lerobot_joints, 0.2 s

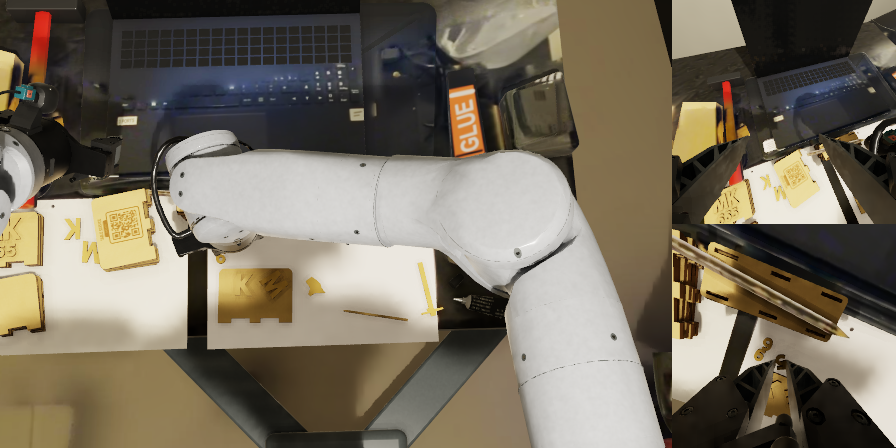R joints -14 -94 -22 -68 158 31 -62, 353 122 33, 0 0 -100, 35 -94 0, 11. L joints 69 -16 -59 -112 -90 52 19, 449 284 183, 52 -18 -83, -29 -96 2, 83. Camera 104 2 1092, 25 -1 -97, -3 -100 0
{"right_j1.pos": -14.4, "right_j2.pos": -94.3, "right_j3.pos": -21.7, "right_j4.pos": -68.2, "right_j5.pos": 158.2, "right_j6.pos": 30.5, "right_j7.pos": -61.6, "right_grip.pos": 13, "left_j1.pos": 68.7, "left_j2.pos": -15.7, "left_j3.pos": -59.1, "left_j4.pos": -111.7, "left_j5.pos": -90.2, "left_j6.pos": 51.9, "left_j7.pos": 18.8, "left_grip.pos": 100}

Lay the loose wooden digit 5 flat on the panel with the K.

{"right_j1.pos": -14.3, "right_j2.pos": -92.8, "right_j3.pos": -21.7, "right_j4.pos": -72.0, "right_j5.pos": 158.2, "right_j6.pos": 28.2, "right_j7.pos": -62.4, "right_grip.pos": 0, "left_j1.pos": 68.7, "left_j2.pos": -15.7, "left_j3.pos": -59.1, "left_j4.pos": -111.7, "left_j5.pos": -90.2, "left_j6.pos": 51.9, "left_j7.pos": 18.8, "left_grip.pos": 100}
